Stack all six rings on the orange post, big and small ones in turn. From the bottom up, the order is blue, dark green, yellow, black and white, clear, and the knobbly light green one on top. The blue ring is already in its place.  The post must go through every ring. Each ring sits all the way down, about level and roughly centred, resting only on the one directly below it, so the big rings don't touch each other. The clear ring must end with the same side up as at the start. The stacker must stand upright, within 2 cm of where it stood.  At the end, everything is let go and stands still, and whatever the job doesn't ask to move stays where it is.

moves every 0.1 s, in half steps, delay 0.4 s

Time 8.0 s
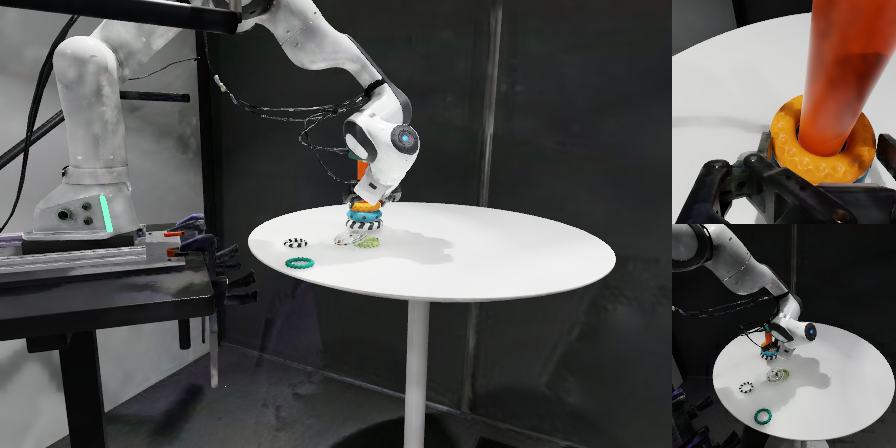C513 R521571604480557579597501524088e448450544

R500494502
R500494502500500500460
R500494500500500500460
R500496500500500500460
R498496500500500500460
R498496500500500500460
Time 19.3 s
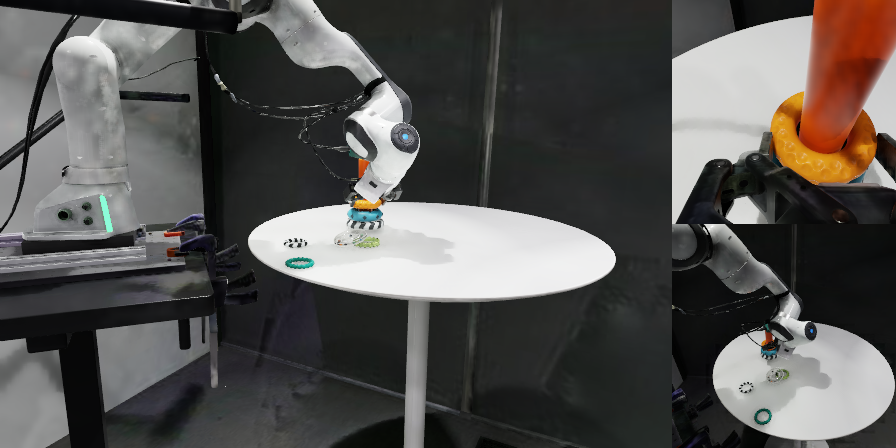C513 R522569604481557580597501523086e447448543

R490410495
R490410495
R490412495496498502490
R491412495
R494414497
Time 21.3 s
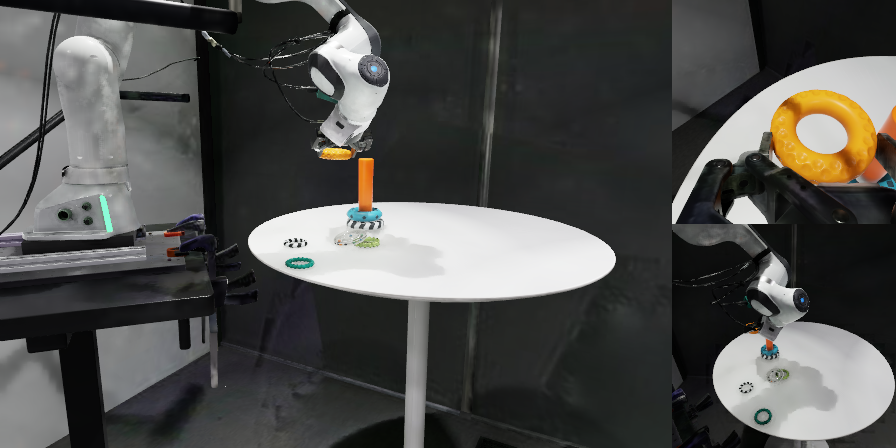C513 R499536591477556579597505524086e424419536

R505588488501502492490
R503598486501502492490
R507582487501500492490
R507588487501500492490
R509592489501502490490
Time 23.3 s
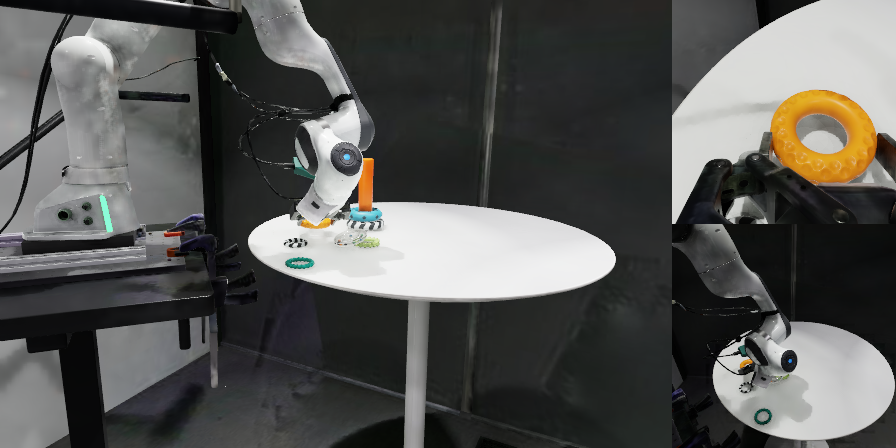C513 R487579583478557579597505524086e442438539

R529522505501500492490
R528520503501500492490
R526520504501500492490
R522518502501500494490
R514514501
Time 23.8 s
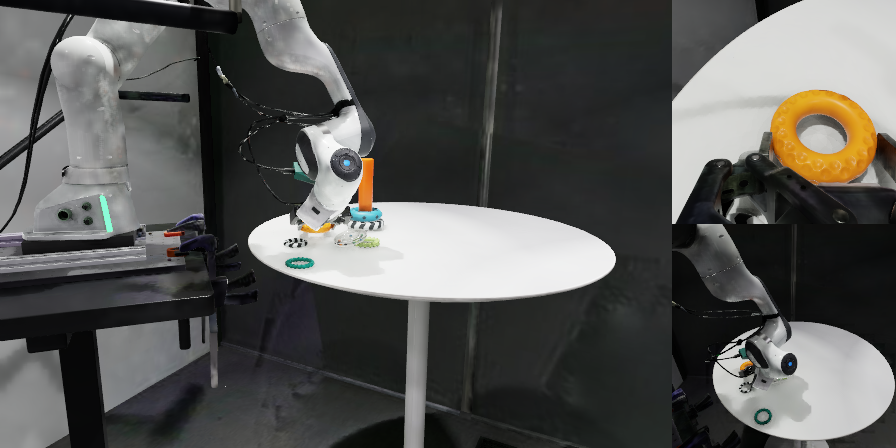C513 R487582584478557579597504524086e443440539

R508510501
R502504502
hold
R498496500
R498496500
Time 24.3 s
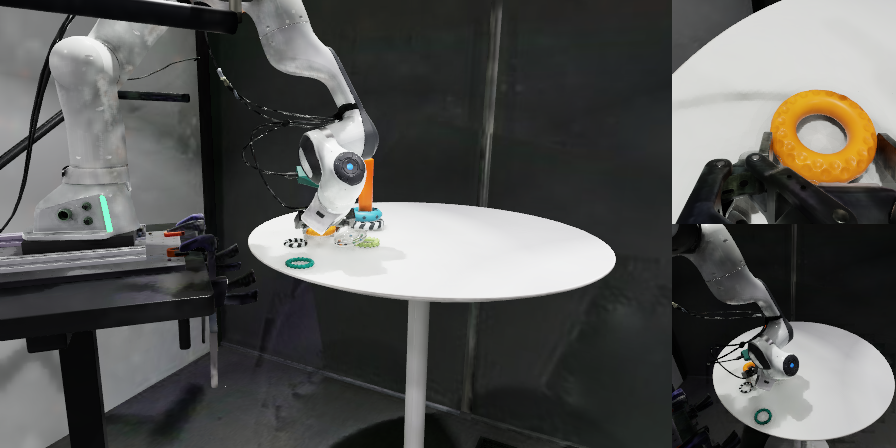C513 R490584584480557580597501524086e445442538

R498496500
R498496500
R498496500
R498496500
R498496500
R498496500
R498496500498500500514
R498496500
R496496500
R496496498
R496498498
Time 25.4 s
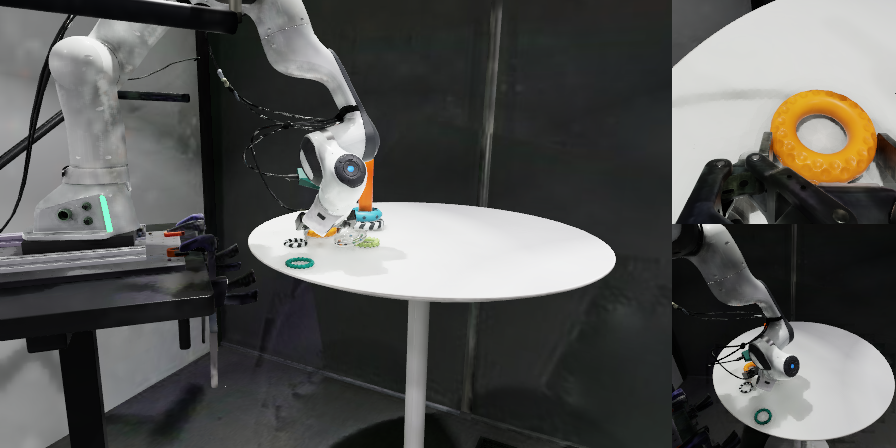C513 R491585584480557580597500524086e445443537

R496500496
R496500496
R496500496
hold
hold
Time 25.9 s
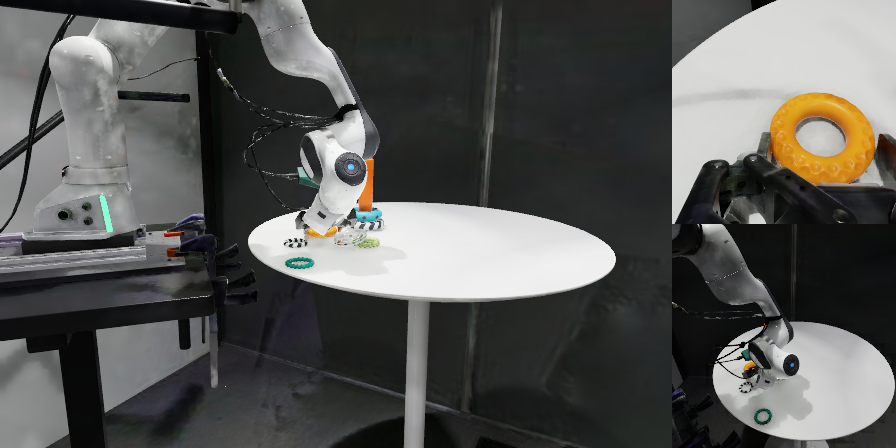C513 R491584584480557580597500524088e445442538

R504490482
R509482467
R506462437500500500491
R498442414498498500491
R487446401498498500493
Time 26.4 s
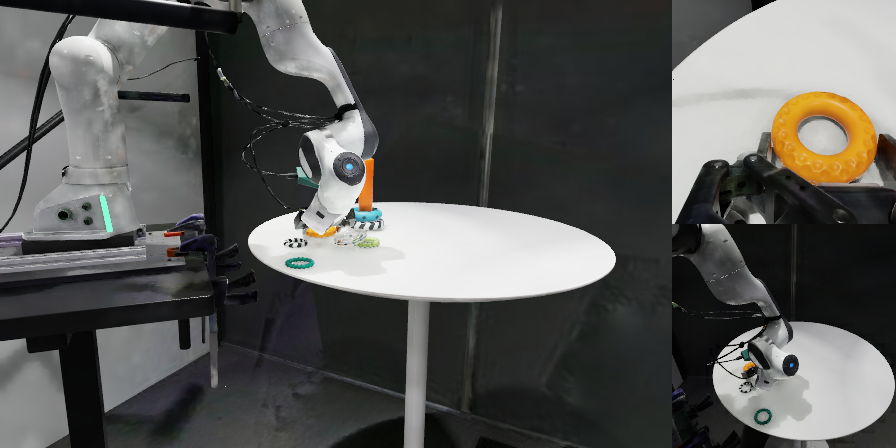C513 R490584584480557579597501524088e445441537

R481456397498498500500
R475470404
R472482408500496502500
R472488408498494500500
R474490410498492500500
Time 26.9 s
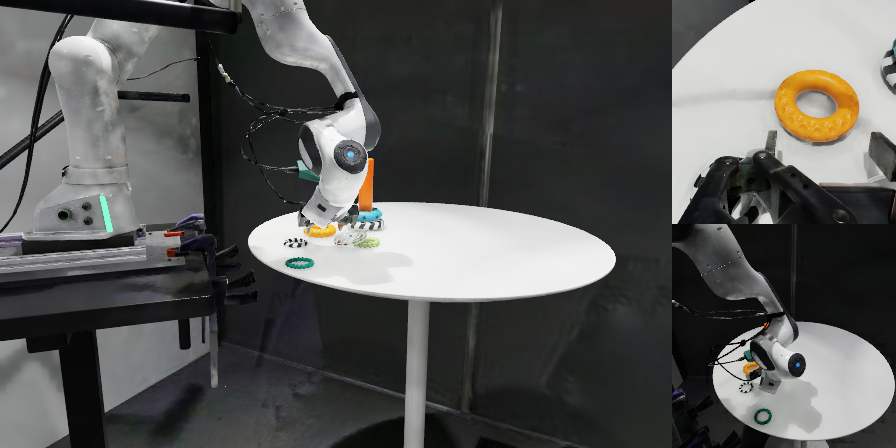C513 R493580573482561578597500523078e443438535

R474490410500492498500
R476488408500492498500
R476488410500492496500
R478488408500492496500
R478488408500492496500
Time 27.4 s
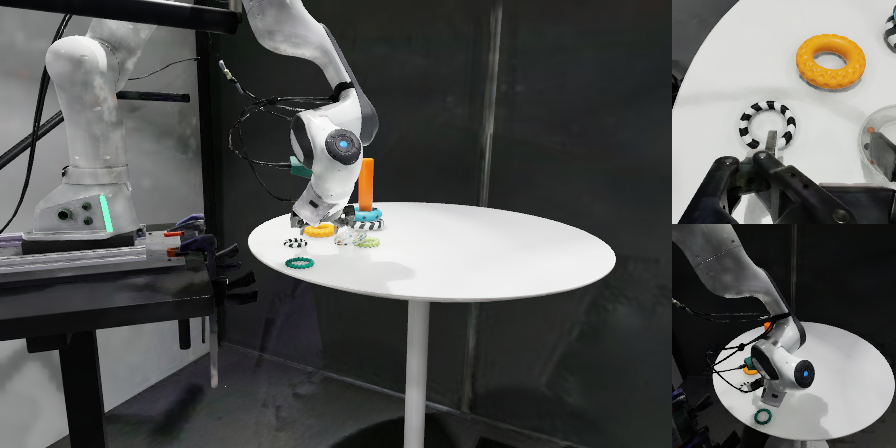C513 R490577553483565574598502520078e440434529

R478488410500492498500
R478488412502492498500
R479488420502492498500
R482490429502492498500
R487490441502490498500
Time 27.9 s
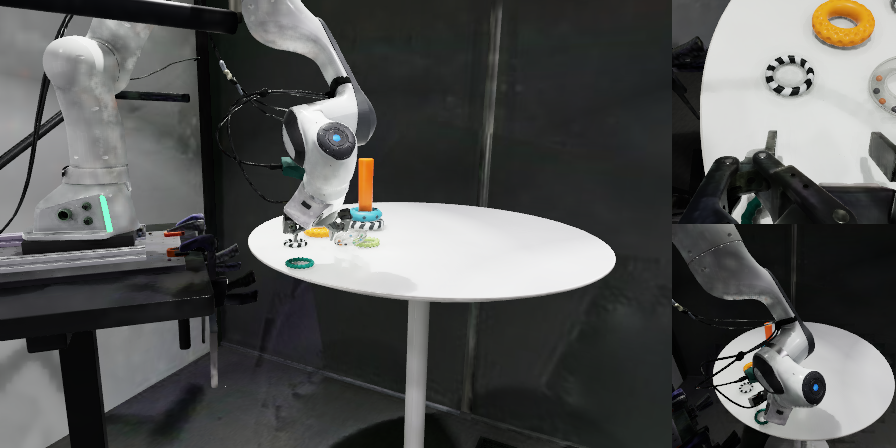C513 R487577535484569571598502520078e439433524

R490492459504490498500
R493492466504490498500
R495494470504490498500
R495494470504490498500
R496494472504490498500
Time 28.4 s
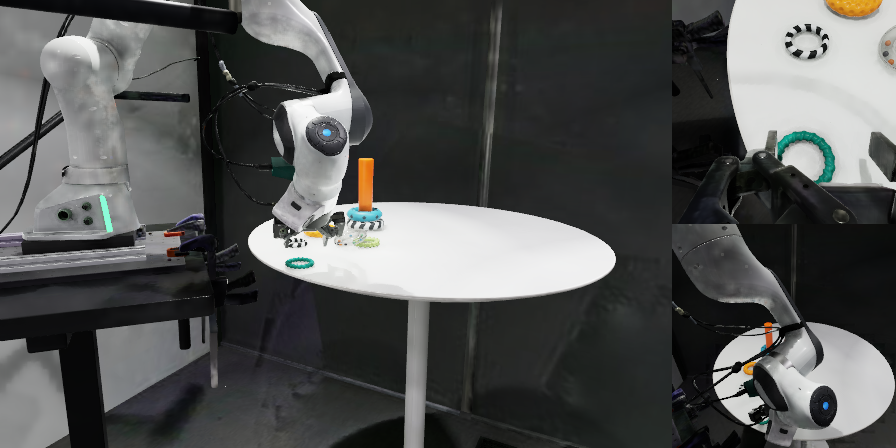C513 R484576521485571569598502519078e439432520

R496494472504490498500
R496494472504492500500
R496494472504492500500
R496494478506492499500
R497494484506490499500
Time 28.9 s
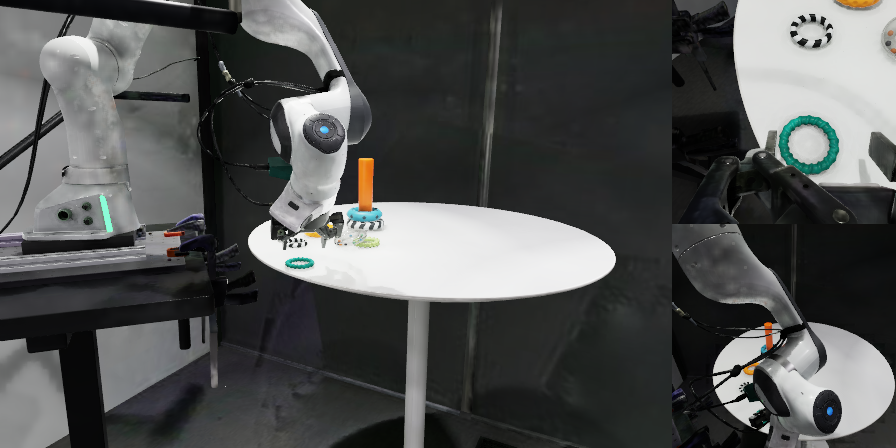C513 R483576517485572568598501520078e438432519

R497496488506490499500
R497496490506490499500
R497498492506490499500
R497498492506490499500
R499500492506494499500
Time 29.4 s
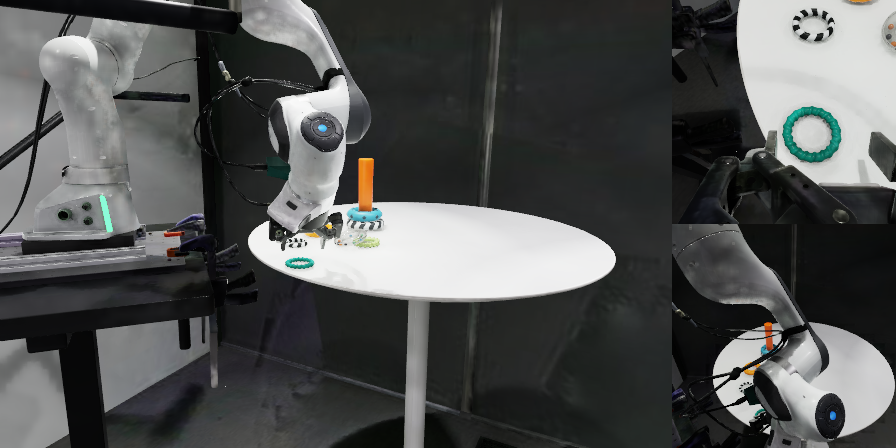C513 R483576514485572568598502519078e438432518

R501504494
R502508496
R500510500
R500508504
R500504504
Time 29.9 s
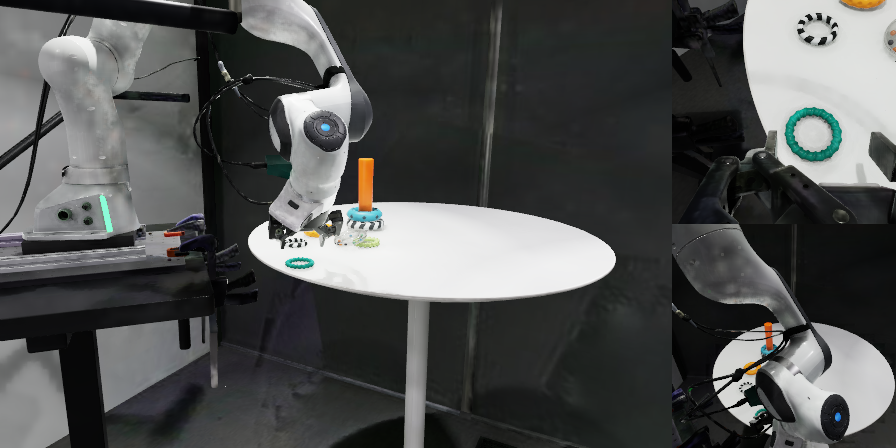C513 R483574513484571568597501522078e438432517

hold
hold
hold
hold
hold
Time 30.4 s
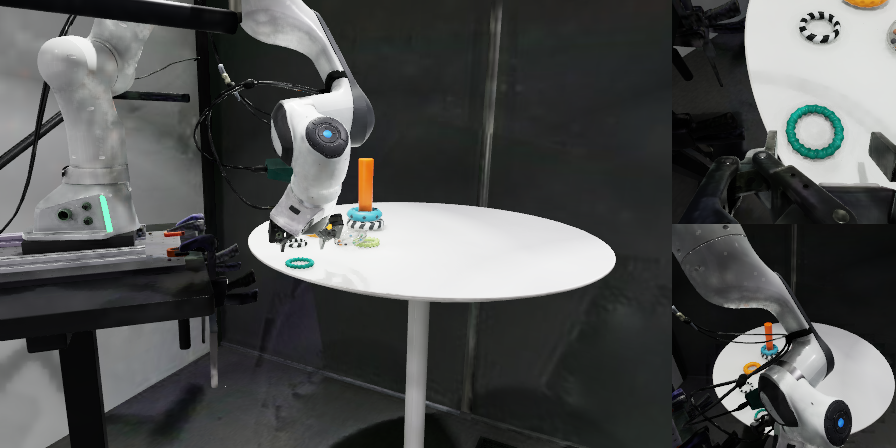C513 R483576513483570569597501524078e440434516

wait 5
R499510510
R496522520498500498500
R495532529
R495540535
R497544532
R499542528
R500538522
R500536518
R501534516
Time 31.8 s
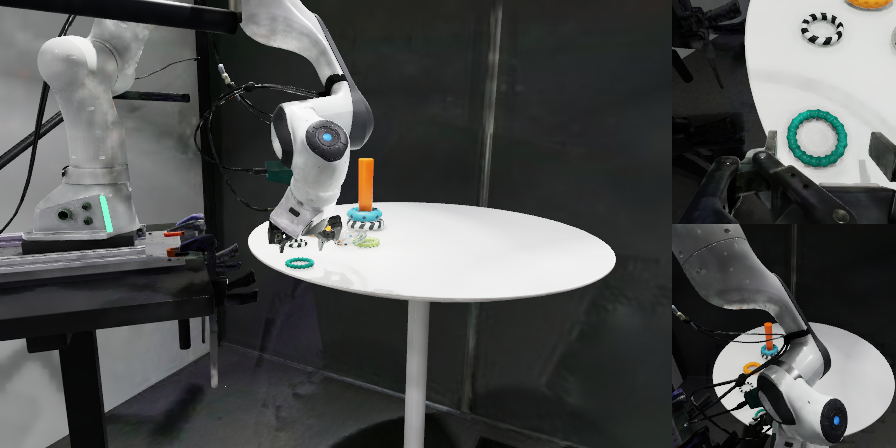C513 R482577515482570569597501524078e440434516

R500534518
R500534518
R499530516
R501526512
R501522510
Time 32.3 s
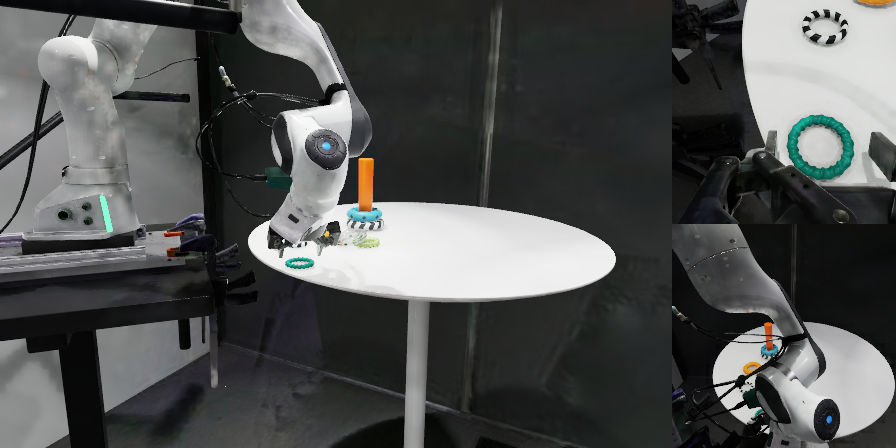C513 R481581518482570569597502524078e441435517

R503520508
R503520508
R503520508
R501516506
R500512504
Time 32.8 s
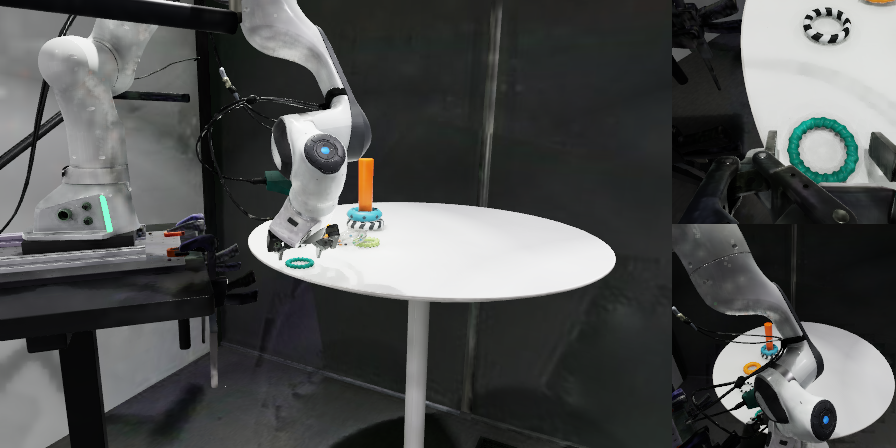C513 R481582520482570569597502524078e442436518

R500506502
hold
hold
hold
hold
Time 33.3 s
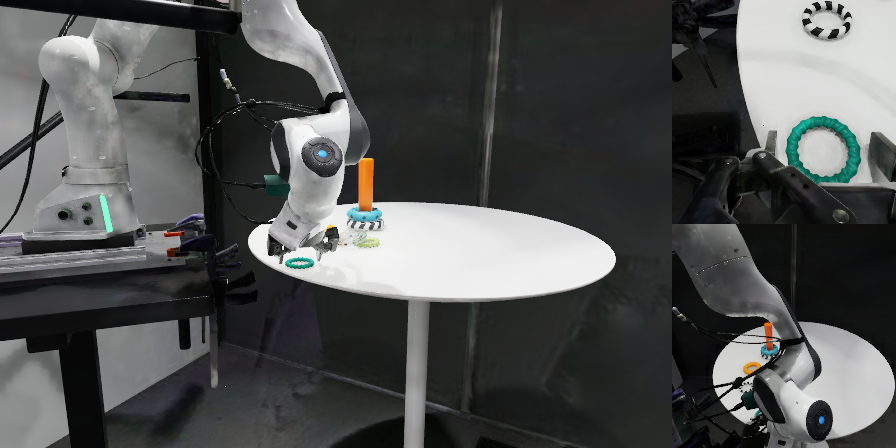C513 R481585521483571569597500524078e442437519

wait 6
R502496498500500500460
R502496498500500500460
R502496498500500500460
R502496498500500500460
R500498498500500502460
R500498498500500502460
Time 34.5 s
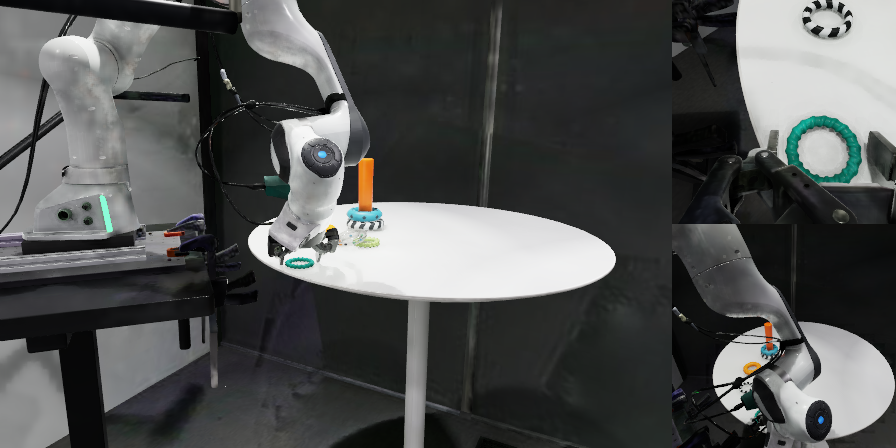C513 R481585521483571568597500524070e443437519

R500498500500500502460
hold
hold
hold
hold
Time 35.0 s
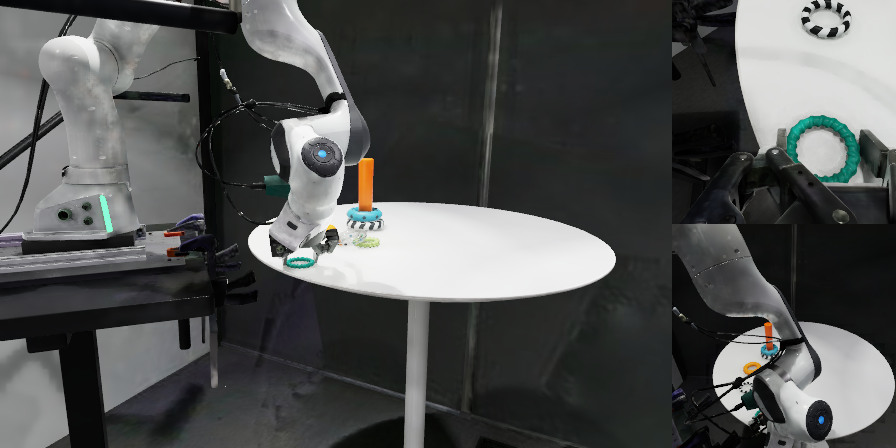C513 R481585520483571568597500524064e442436519

R498476500
R498454502
R506422522
R512396541
R521390574
R527396602
R529406620
R529416626
R531424626
R535428619
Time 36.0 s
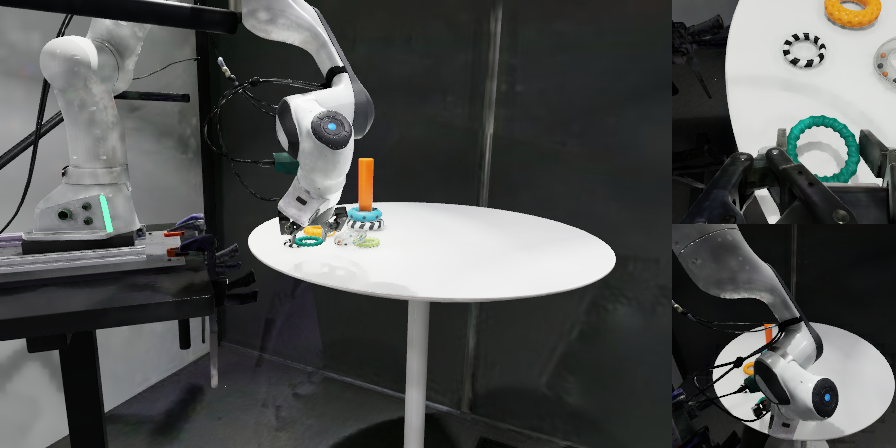C513 R487572525484571569597499523064e437430521

R539428617
R546430614
R553430616
R555432618
R557432619
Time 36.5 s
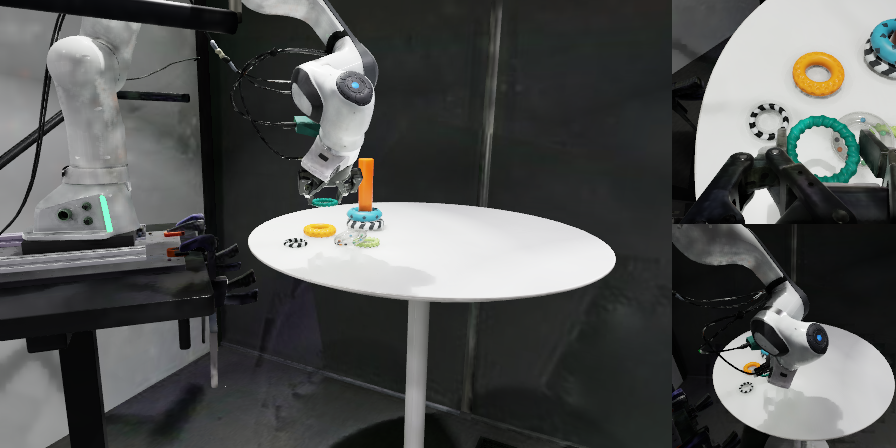C513 R494555548482570569597501525064e428421528

R557434621
R554446612
R551458604
R546472590
R546488588
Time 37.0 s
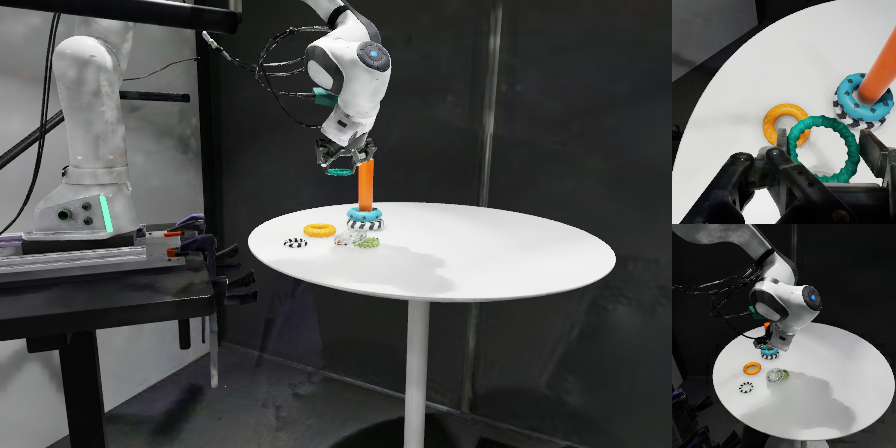C513 R503541569481571568597501525064e423418533

R548500590
R543512578
R543522576
R540528571
R538530567
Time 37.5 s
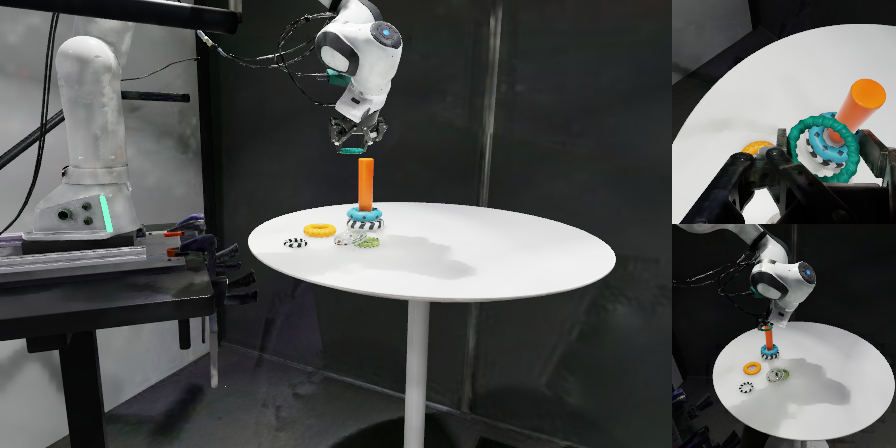C513 R511531586482571568597501525064e422418537

R533530559
R531528553
R526524548
R524522542
R521522538
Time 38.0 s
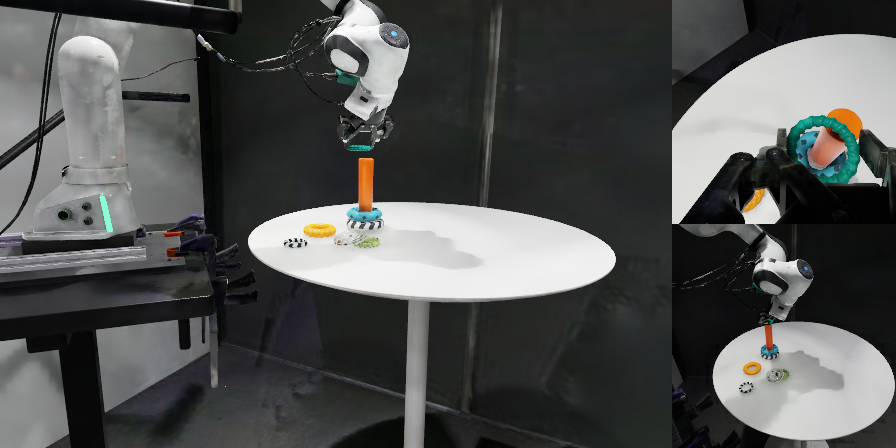C513 R516531597482571568597501525064e425421540

R521522538
R519522538
R519522538
R515522535
R513522529
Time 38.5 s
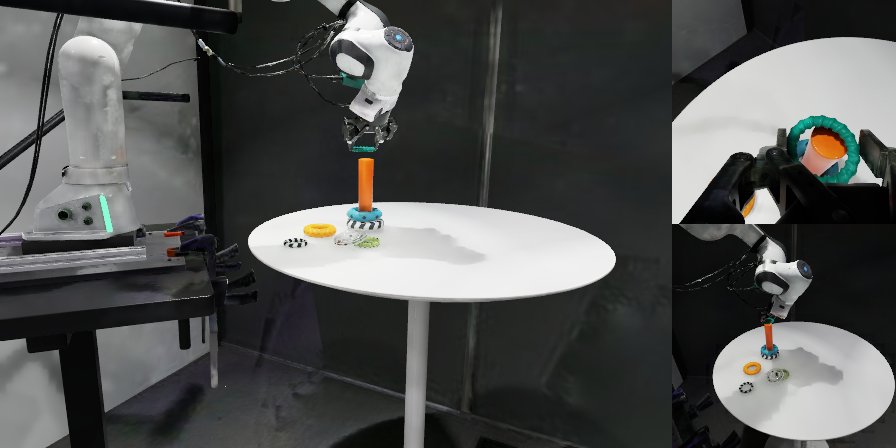C513 R518532602482571568597501525064e427423542

R510520523
R510520521
R510518521
R508518517
R505514514
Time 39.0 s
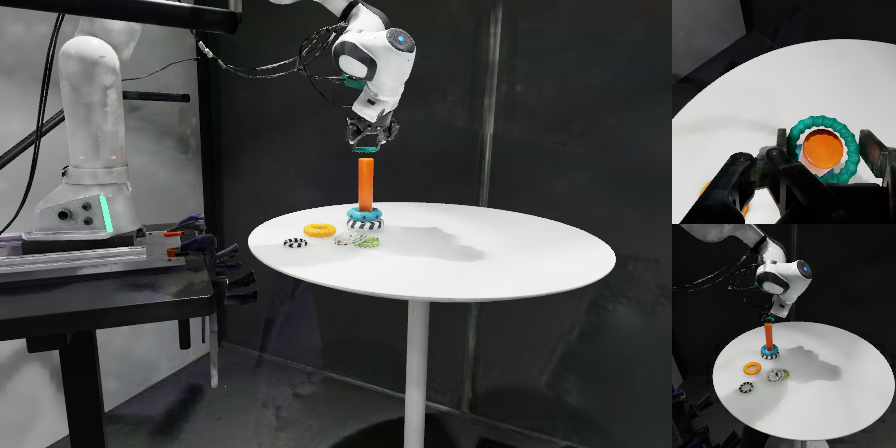C513 R520532604482571568597501525064e429425544

R503508506
hold
R500496498
R500494498
R498494496
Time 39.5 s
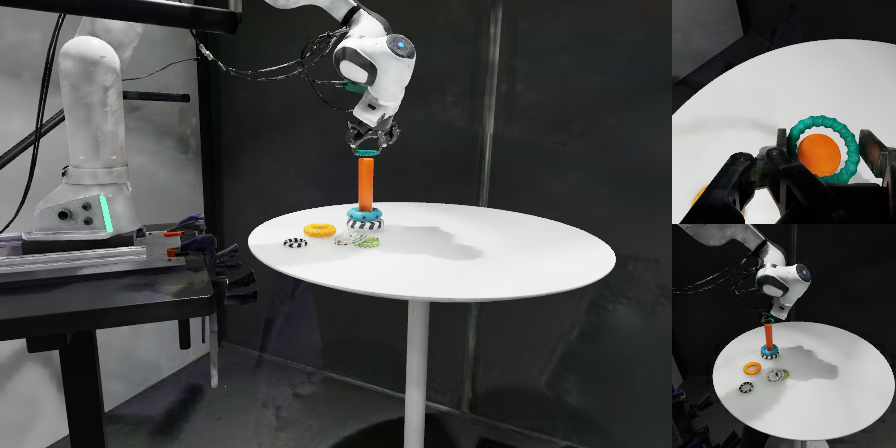C513 R521535607483571568597501524064e430426545

R498496496
R496496496
R496496496
R496496496
R496496496
R496496496
R496496498
R496498498
R496510498
R496522498502500498490
R498534498
R500542500
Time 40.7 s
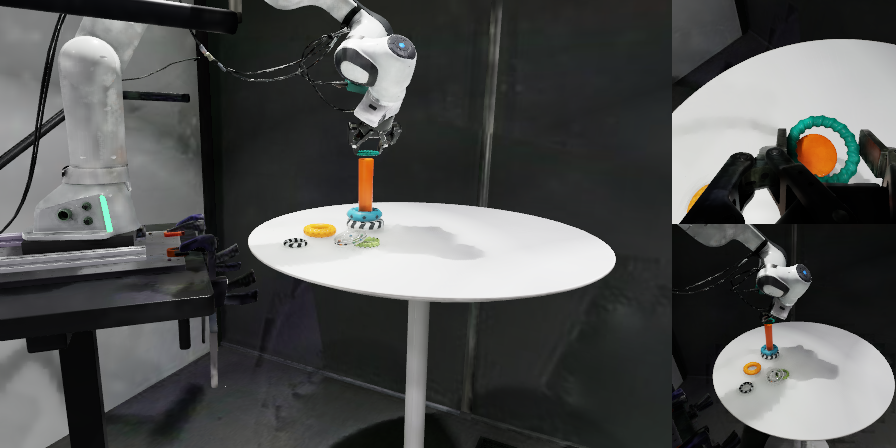C513 R522535607483571568597501523063e430427545

R504560502
R506576503
R506596503
R507610505
R509604505
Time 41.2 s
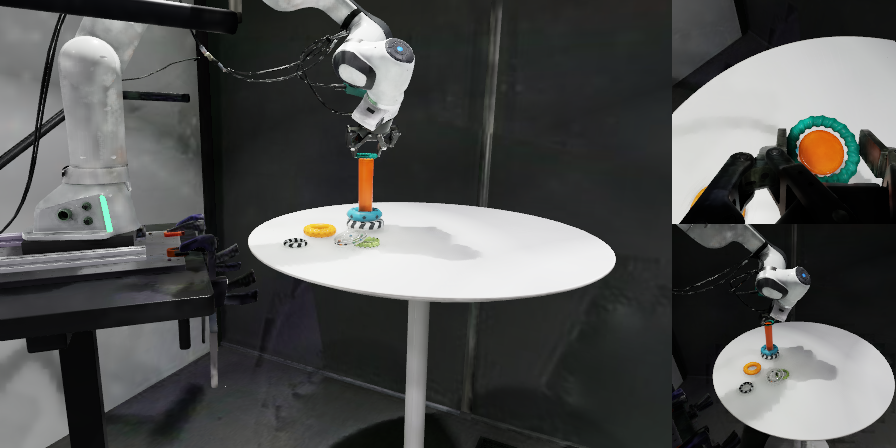C513 R521537606483571569597501522063e431427545

R510602505502496496490
R515592507502496496490
R519582506501496494490
R519572508501496494490
R519552508503496494490
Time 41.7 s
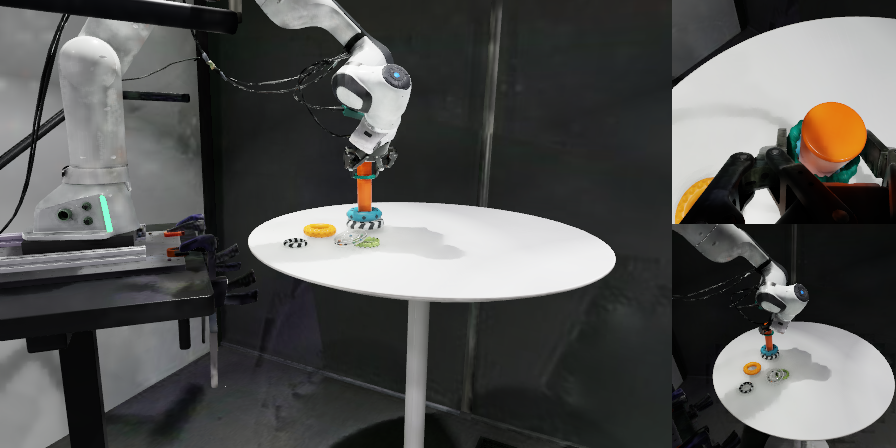C513 R519552606483571569598502522063e435433547

R517544509504496496490
R517540507504496496490
R515540507
R513540507
R513540507
